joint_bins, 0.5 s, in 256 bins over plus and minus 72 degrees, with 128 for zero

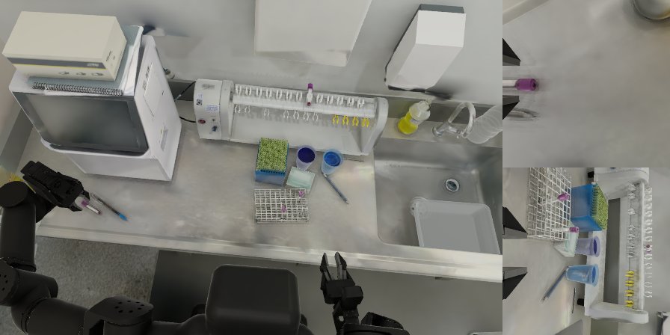R joints 10 -85 70 -140 -28 -30 -63, 257 -224 115, 95 16 -27, 17 -99 0, 29. L joints -27 70 -26 -58 158 47 81, 376 593 45, -2 -4 -100, 91 -42 0, 30. Camera 62 6 1159, 41 3 -91, 9 -100 1

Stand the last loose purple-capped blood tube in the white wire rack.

128 128 128 128 128 128 128 72 121 129 117 131 130 129 125 73
